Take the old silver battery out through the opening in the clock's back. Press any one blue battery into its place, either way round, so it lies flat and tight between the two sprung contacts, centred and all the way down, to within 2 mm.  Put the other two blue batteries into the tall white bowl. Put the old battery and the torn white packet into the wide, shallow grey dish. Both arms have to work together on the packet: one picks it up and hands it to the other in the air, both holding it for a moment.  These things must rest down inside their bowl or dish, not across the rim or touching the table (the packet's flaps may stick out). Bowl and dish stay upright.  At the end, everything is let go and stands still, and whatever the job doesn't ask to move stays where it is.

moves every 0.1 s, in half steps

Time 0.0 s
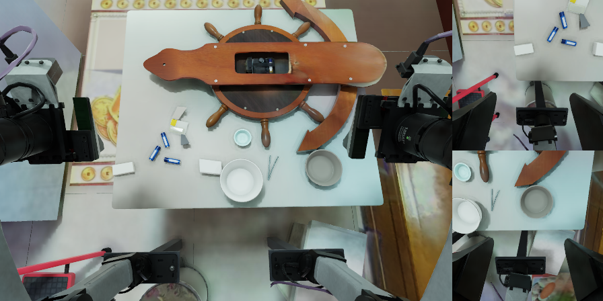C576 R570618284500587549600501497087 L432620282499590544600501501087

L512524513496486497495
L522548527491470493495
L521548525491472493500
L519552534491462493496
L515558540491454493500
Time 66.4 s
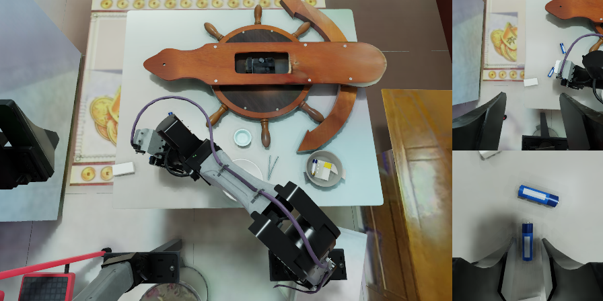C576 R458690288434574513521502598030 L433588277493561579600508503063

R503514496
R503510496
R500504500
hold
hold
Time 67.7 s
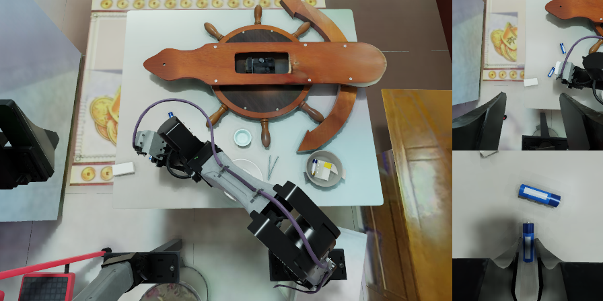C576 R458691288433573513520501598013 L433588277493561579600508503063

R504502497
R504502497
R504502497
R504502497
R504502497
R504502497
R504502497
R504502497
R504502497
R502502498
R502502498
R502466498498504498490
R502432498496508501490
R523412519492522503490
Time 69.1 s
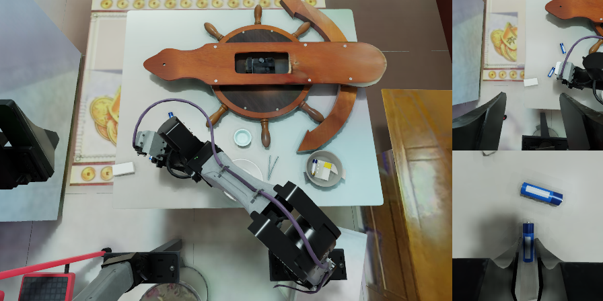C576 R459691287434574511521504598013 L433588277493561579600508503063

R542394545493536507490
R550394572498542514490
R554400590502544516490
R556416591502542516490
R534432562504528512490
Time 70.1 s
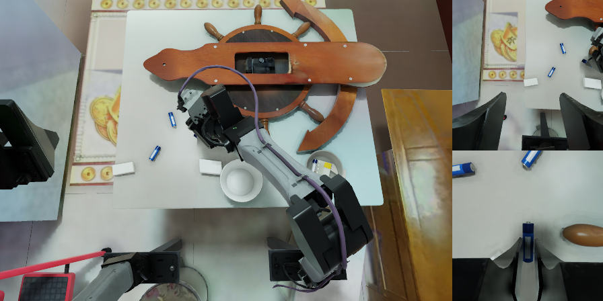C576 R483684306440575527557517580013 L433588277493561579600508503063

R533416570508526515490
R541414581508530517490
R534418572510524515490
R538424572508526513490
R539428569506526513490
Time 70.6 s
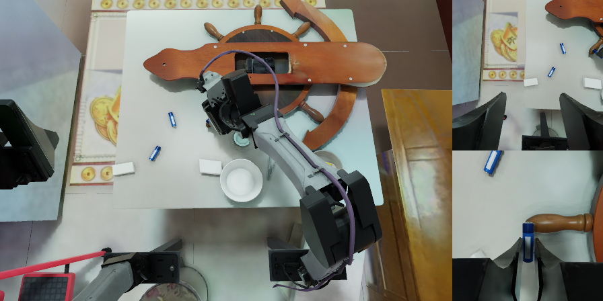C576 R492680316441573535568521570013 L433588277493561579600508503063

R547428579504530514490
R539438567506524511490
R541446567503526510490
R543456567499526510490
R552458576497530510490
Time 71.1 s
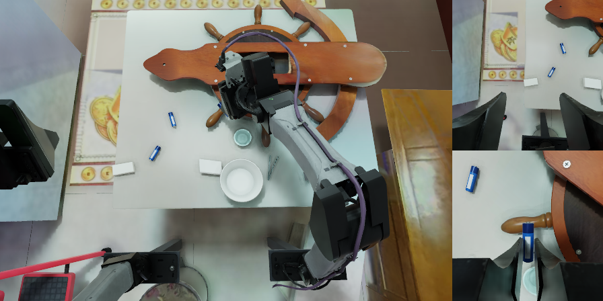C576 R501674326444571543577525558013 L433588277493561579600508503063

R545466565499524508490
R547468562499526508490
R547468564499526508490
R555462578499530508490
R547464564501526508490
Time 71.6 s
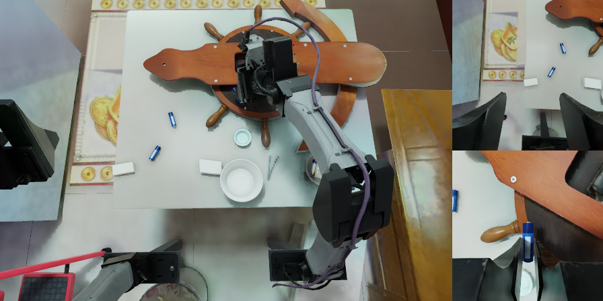C576 R512672337449571549584530544013 L433588277493561579600508503063

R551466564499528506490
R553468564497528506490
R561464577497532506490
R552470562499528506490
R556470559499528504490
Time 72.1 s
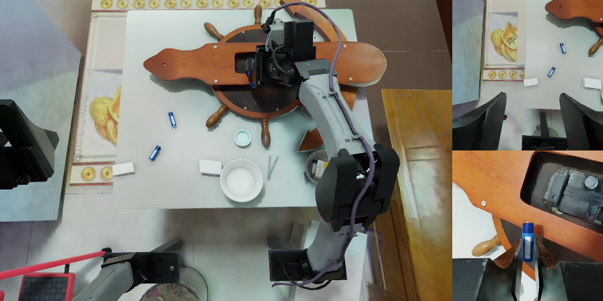C576 R521670347454571554589536530013 L433588277493561579600508503063

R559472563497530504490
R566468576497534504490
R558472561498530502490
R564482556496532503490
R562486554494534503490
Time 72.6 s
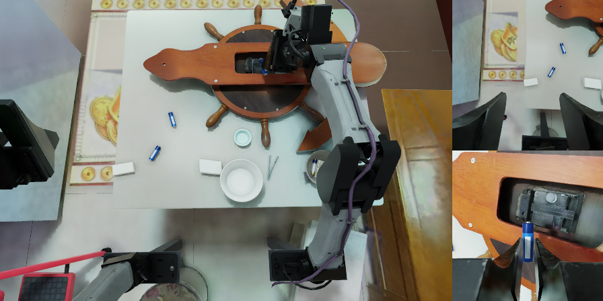C576 R531668357459571557590540514013 L433588277493561579600508503063

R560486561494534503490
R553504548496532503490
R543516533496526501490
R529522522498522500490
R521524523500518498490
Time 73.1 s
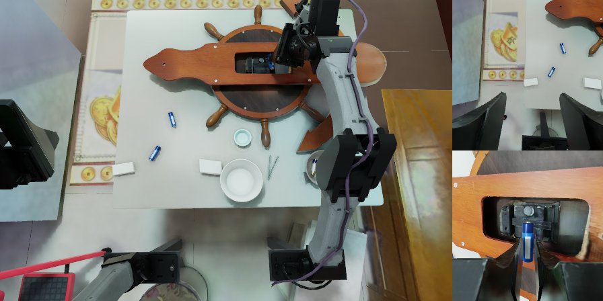C576 R537671362465573558590543501013 L433588277493561579600508503063

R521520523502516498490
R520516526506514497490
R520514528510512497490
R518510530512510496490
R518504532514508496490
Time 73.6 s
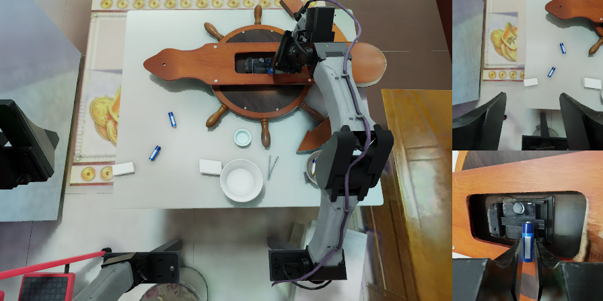C576 R537677361466576556590543496013 L433588277493561579600508503063

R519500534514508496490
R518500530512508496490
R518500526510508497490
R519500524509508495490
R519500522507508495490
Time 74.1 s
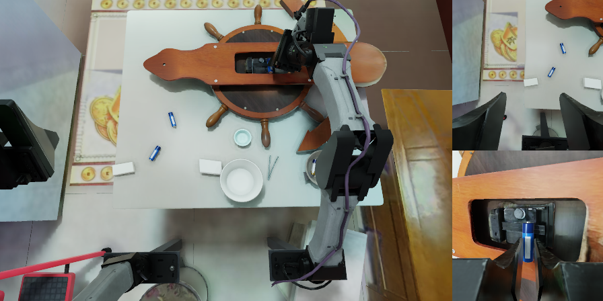C576 R537677362466574559590544497013 L433588277493561579600508503063

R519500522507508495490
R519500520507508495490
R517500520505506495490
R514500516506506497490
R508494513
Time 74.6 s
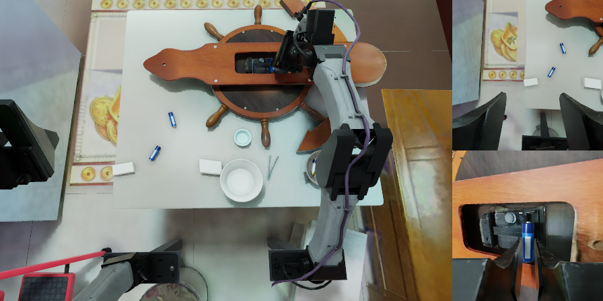C576 R540679364470574560591541495013 L433588277493561579600508503063

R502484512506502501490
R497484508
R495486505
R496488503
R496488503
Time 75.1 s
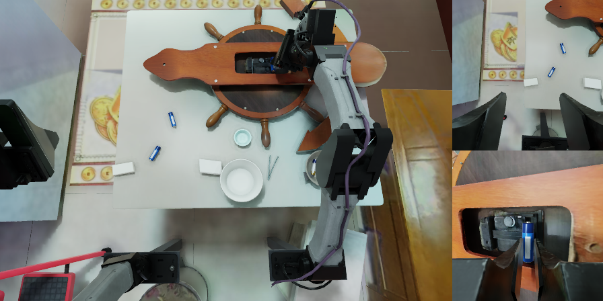C576 R540678365470573561591542494013 L433588277493561579600508503063

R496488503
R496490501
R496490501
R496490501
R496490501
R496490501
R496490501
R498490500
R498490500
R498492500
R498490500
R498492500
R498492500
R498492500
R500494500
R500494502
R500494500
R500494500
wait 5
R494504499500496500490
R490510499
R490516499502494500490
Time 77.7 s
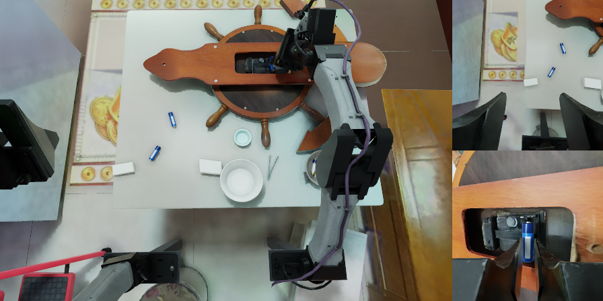C576 R540678365469573561590543495013 L433588277493561579600508503063

R494522501504496499490
R496524499
R497532494504498497490
R495530495
R497522494506498497490
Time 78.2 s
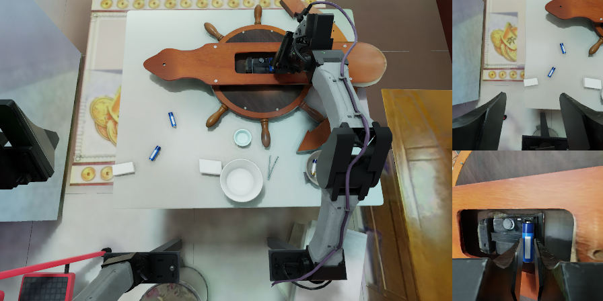C576 R539681365469571563590543497013 L433588277493561579600508503063

R496520499508498497490
R495526495508498497490
R495524495506498497490
R495522495
R495520495
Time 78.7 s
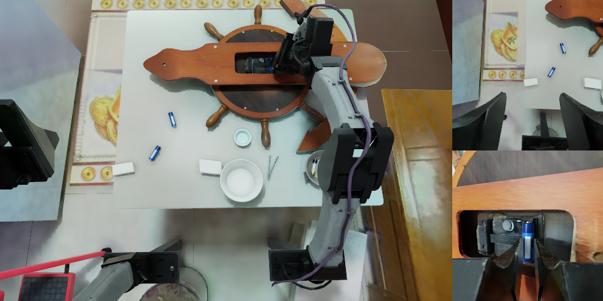C576 R539681365468568566590543499013 L433588277493561579600508503063

R495522495
R495522495
R495522495
R497520494
R497520494
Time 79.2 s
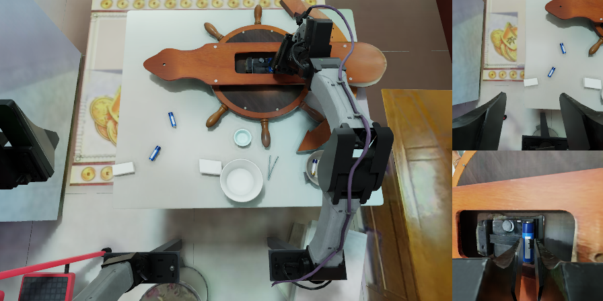C576 R539682366468567567590543499013 L433588277493561579600508503063

R499516494
R499514494
R501512496
R501512496
R501512496
R501510496
R501510496
R501510496
R501510496
R501510496
R501510496
R499510496
R499510496
R499508496
R499508496
R499508496
R499508496
R499508496
R499508496
R499506496498500500514
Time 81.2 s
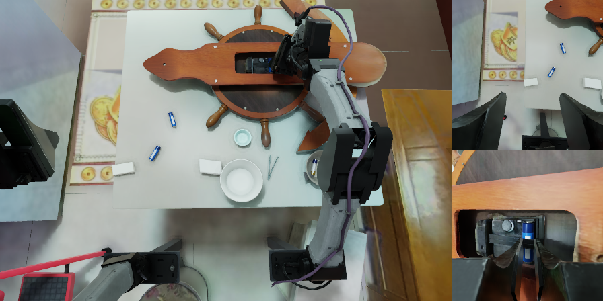C576 R539682365468567567591543500013 L433588277493561579600508503063

R500504498498500500511
R500500498498500500509
R502498500
R502486502
R502476502
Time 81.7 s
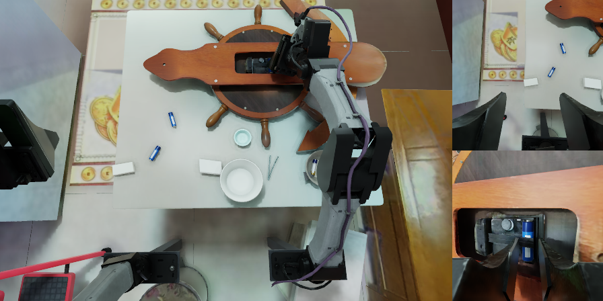C576 R539682365469568566591542500024 L433588277493561579600508503063

R502470502497500490500
R502464502497500478500
R503460506498498466500
R507466507497498458500
R513480506498500466500
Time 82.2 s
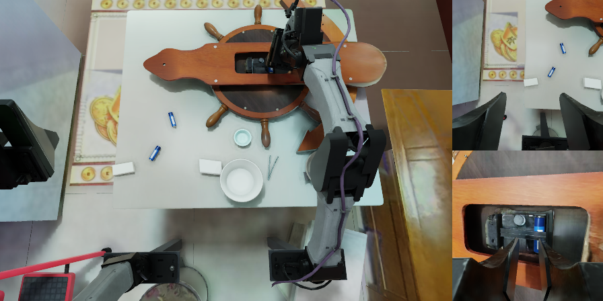C576 R536676364477575562596528501024 L433588277493561579600508503063

R521494503497502478500
R525502503498504488500
R522496511503504494500
R518486518508504497500
R517480522510504499500
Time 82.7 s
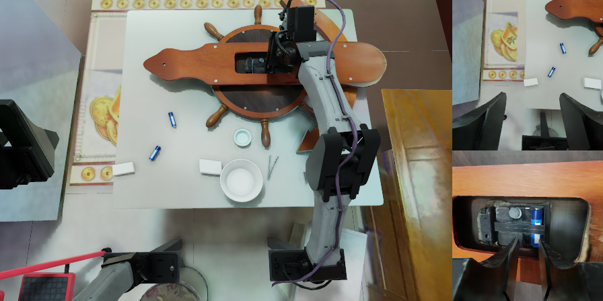C576 R536679362483579559598521501024 L433588277493561579600508503063

R513480521510504501500
R513484519508502501500
R510490515506502501500
R506490513506502501500
R499494508
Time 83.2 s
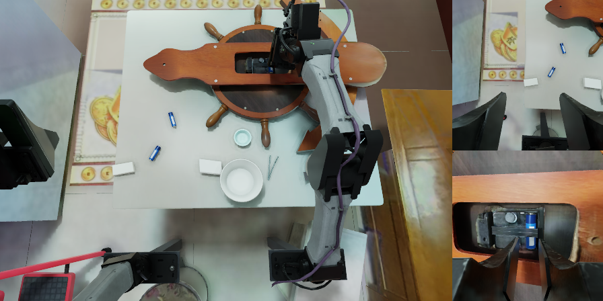C576 R539677364484578561598521500024 L433588277493561579600508503063

R495498507
R495498505
R496500503
R496502501
R496502499
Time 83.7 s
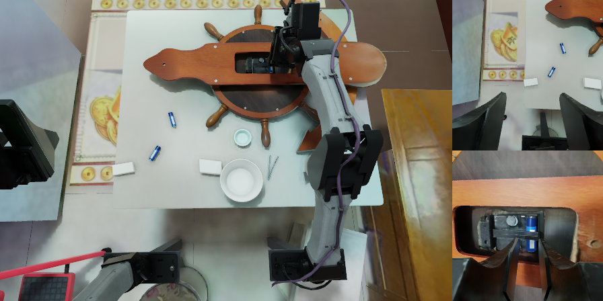C576 R538676365484577562598521500024 L433588277493561579600508503063

R496502499
R497504496
R499504496
R499504496
R499504496
R499504496
R501504496498500500476
R501504496498500500476
R500502498498500500490
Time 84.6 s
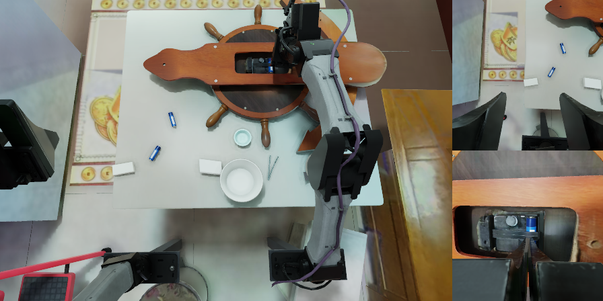C576 R538676365484577562598521500000 L433588277493561579600508503063

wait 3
R502510498
R502520498
R502520498
R500522498
R500516502
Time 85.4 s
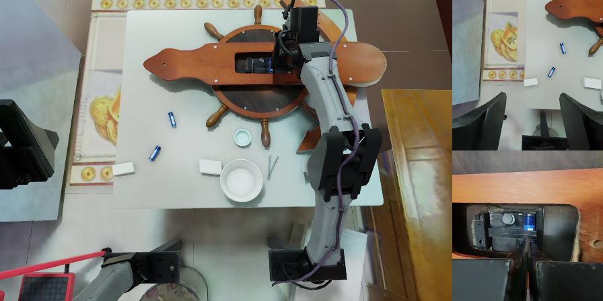C576 R539680364484578561598521500000 L433588277493561579600508503063

R500512502
R500510502
R500510502
R500512498
R501516494
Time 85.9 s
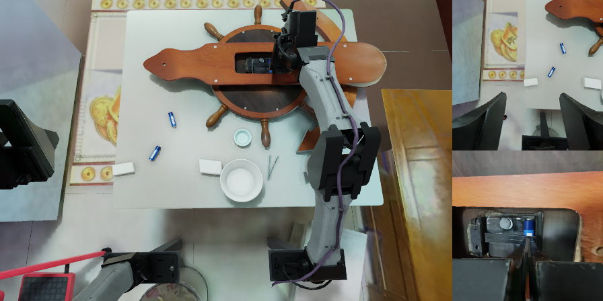C576 R539681365484576563598521501000 L433588277493561579600508503063

R500516488
R502516484
R502516482494500501500
R501516480492500499500
R501518480492500499500
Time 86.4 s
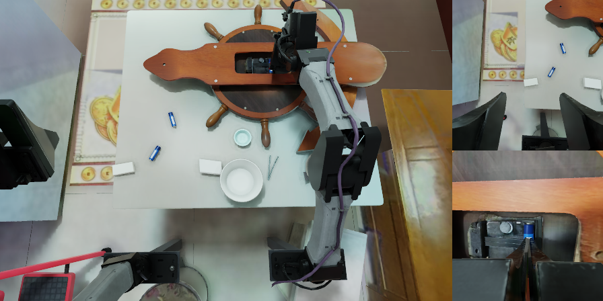C576 R539681366483574565598521501000 L433588277493561579600508503063

R501516478490500499500
R501516480490500499500
R501516480490500499500
R501516480490500499500
R502514482492500499500
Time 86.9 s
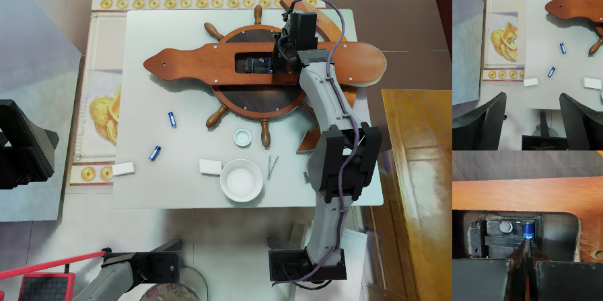C576 R539681366483574565598521501000 L433588277493561579600508503063

R500514484492500499500
R500514486492500499500
R500514488492500501500
R502512488494500501500
R500512488494500501500
R500512488494500499500
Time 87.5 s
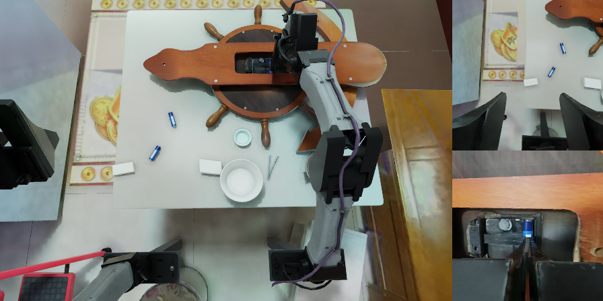C576 R539681365484574565598521501000 L433588277493561579600508503063

R501512490494500499500
R501512490494500499500
R501512492
R501512492
R501512492
R501510492
R501510492
R501510492
R501512492
R501512492
R501494496
R500476500
R500436502
R498394514
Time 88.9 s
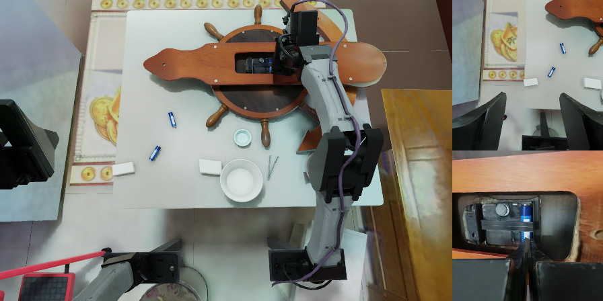C576 R539681360484580557598520499000 L433588277493561579600508503063

R498398531514500502500
R497416539520500501500
R497444539523500503500
R496444547525500503500
R495440557531500502500
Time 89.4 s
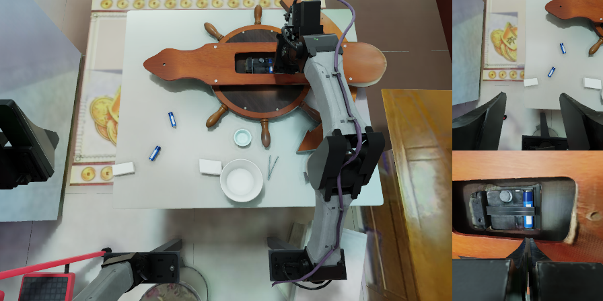C576 R540676357485585551598519497000 L433588277493561579600508503063

R494438559531500502500
R495442557531500502500
R497456551527500503500
R497474539520500501500
R496478535518500502500
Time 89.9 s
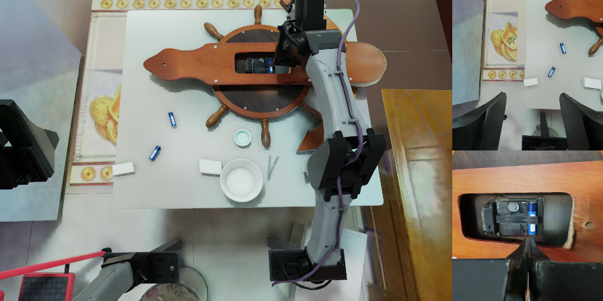C576 R539671361484580557598520499000 L433588277493561579600508503063

R498482529514500502500
R499486522512500500500
R498490514508500501500
R499496506
R500500500
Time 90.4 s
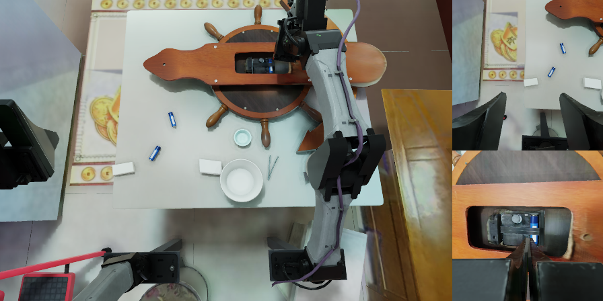C576 R539669365484576563598521500000 L433588277493561579600508503063

R499502496
R499504494
R501504494
R501504494
R501504494
R499504494
R499504494
R499502496
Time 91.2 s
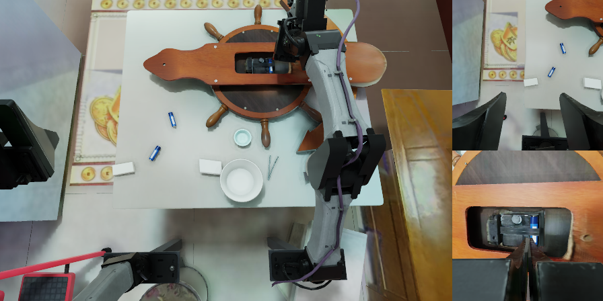C576 R539669365484576563598521500000 L433588277493561579600508503063

hold
hold
hold
R474498483500498498514
R447500469499496496508
R424494460503494496506
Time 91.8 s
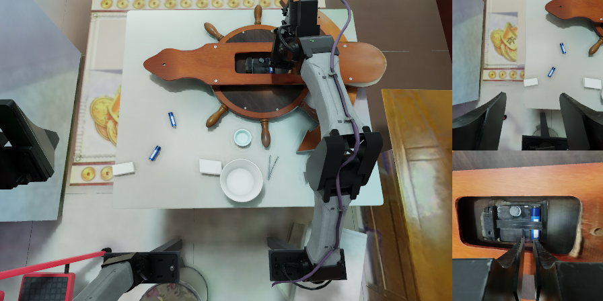C576 R536676360484581557598519499009 L433588277493561579600508503063

R432462477512494496500
R434436489522494497505
R437440482520496497505
R432452473518496496500
R446456485516498498500
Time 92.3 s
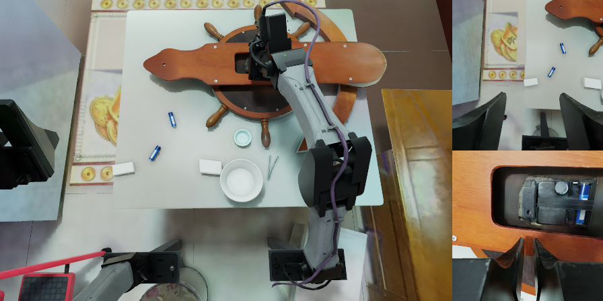C576 R521676352484580557599516506011 L433588277493561579600508503063

R440454486516496498506
R440452486518498498506
R432454475518498498500
R445452483518498498500
R439450484518498500505
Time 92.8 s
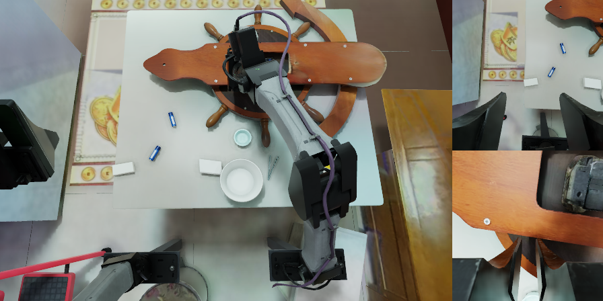C576 R507677345483580558599513511018 L433588277493561579600508503063

R437452484518498500505
R432456477516498498500
R446456485516498498500
R441456482516498500500
R441456480516498500500
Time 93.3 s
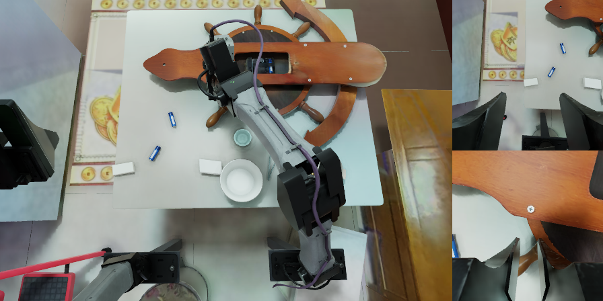C576 R495677339483579559598510516021 L433588277493561579600508503063

R432458473516498498500
R445454483514500500500
R441456480514498500507
R441458480514500500507
R432458477514498498500
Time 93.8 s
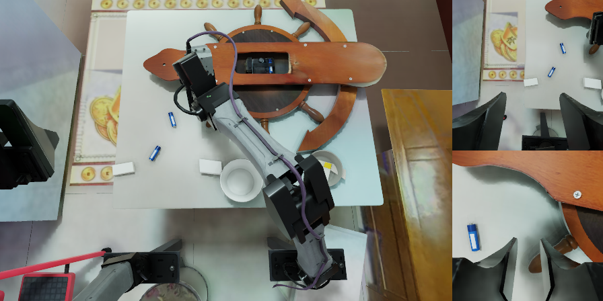C576 R483677332482578560598506520028 L433588277493561579600508503063

R444460485514500500500
R437466482512498498500
R439482480510500497500
R437492478509498495500
R451510480505500493500
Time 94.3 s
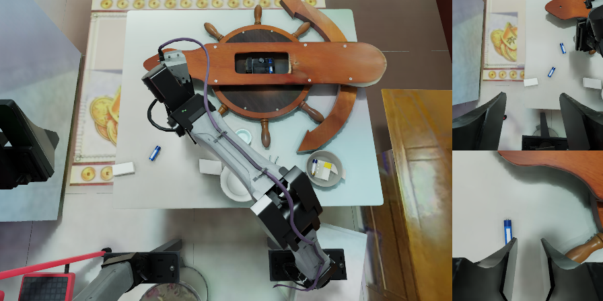C576 R470671327479574564597506525028 L433588277493561579600508503063

R465534482503500490500
R479542493501500490500
R484540498503502492500
R484536502503502494500
R482530502506500497500
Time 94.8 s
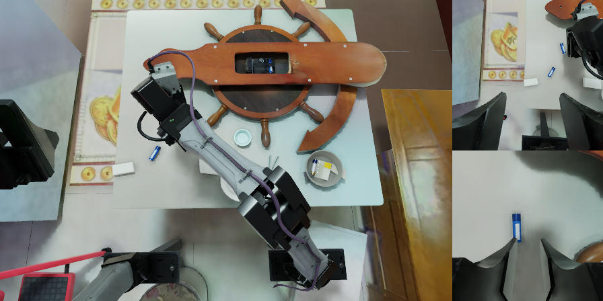C576 R464678323481575563596502527028 L433588277493561579600508503063

R480526503506500497500
R482526502506500497500
R486530502
R486532502
R488532502503500496500
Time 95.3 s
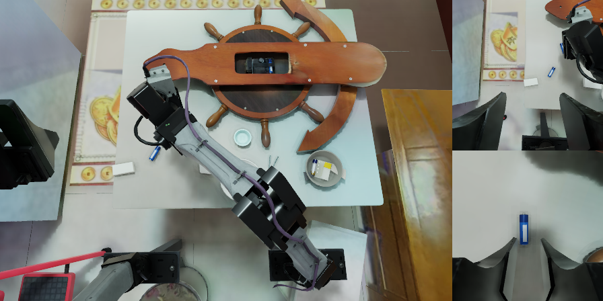C576 R462680322480574564596501528028 L433588277493561579600508503063

R492530501
R494526503
R497522504
R497520504
R499520504
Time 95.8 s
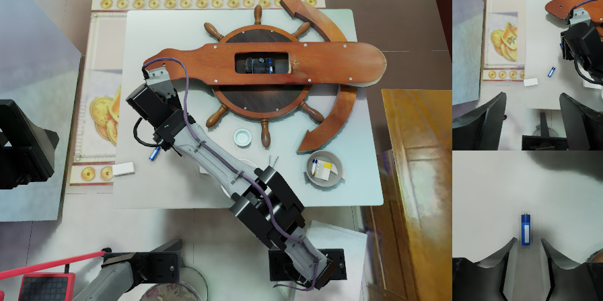C576 R461681322480574564596501529028 L433588277493561579600508503063

R499520504
R498518502
R498510502
hold
hold
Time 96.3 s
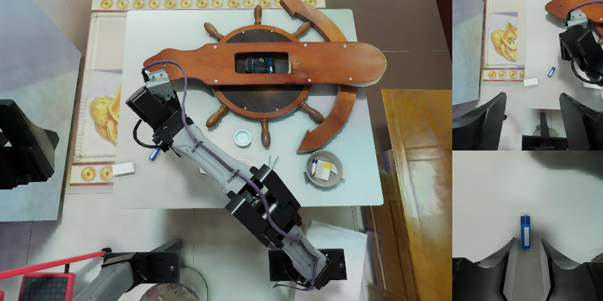C576 R461684322482574565596499528028 L433588277493561579600508503063

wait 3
R496512501
R494524501500496500500
R494532501
R494534499
R496526499
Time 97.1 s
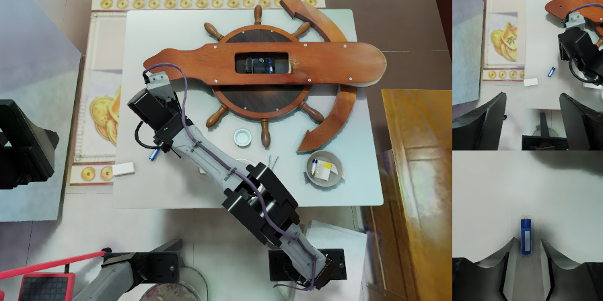C576 R460687323482574565596499528028 L433588277493561579600508503063

R496520499
R496518497
R497520496
R497526494
R499524494
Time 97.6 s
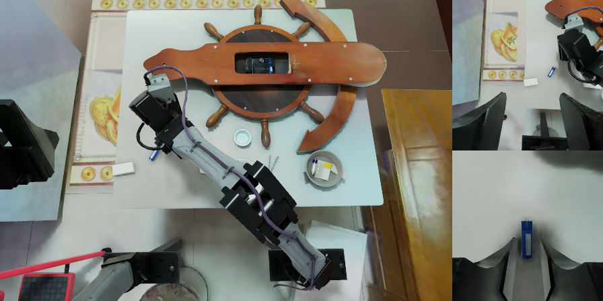C576 R460690323481573565596499528028 L433588277493561579600508503063

R499518496
R499510496
R497506496
R499506496
R499508496
